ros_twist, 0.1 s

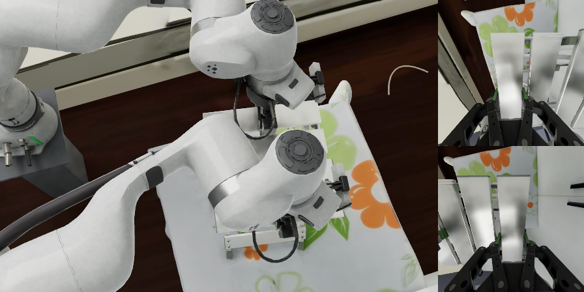R 539 -207 403, 0 -7 -100, -13 -99 7, 56. L 573 -3 369, -1 -14 -99, -16 -98 14, 56. Camera 375 -351 1439, 8 28 -96, 96 -27 0

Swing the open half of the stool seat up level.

right_twist: {linear: {x: -0.008, y: -0.046, z: -0.018}, angular: {x: 0.11, y: -0.02, z: -0.04}}
right_gripper: {position: 0.016}
left_twist: {linear: {x: -0.008, y: -0.024, z: -0.005}, angular: {x: 0.07, y: -0.01, z: 0.00}}
left_gripper: {position: 0.016}
